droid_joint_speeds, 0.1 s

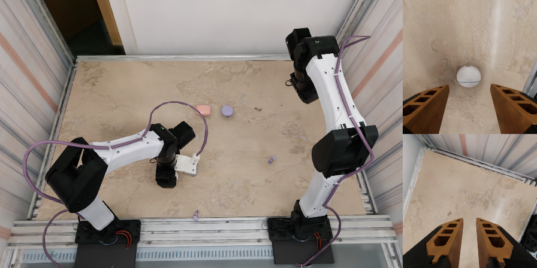R joints 7 105 113 -90 22 76, 360 -325 249, 18 -37 -91, -94 -33 -5, 19. L joints -46 93 56 -53 0 46, 184 115 50, 0 1 -100, -100 6 0, 64. Camera -177 17 950, 49 -1 -87, -2 -100 1

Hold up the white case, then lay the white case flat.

[0.00, 0.00, 0.00, 0.00, 0.00, 0.00, 0.80, 0.01, 0.02, -0.08, 0.14, 0.00, -0.05, 0.32]
